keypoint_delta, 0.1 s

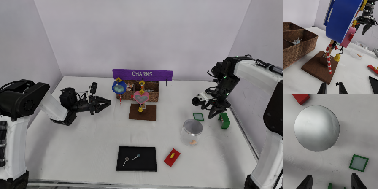R 310 539 490, -26 96 -10, -22 4 97, 52. L -156 573 576, 97 4 25, 25 -34 -91, 16. Camera 691, 1 67 75, 100 -2 0

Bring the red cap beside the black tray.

R514515528495504503506500525 L500500500500500500500500500
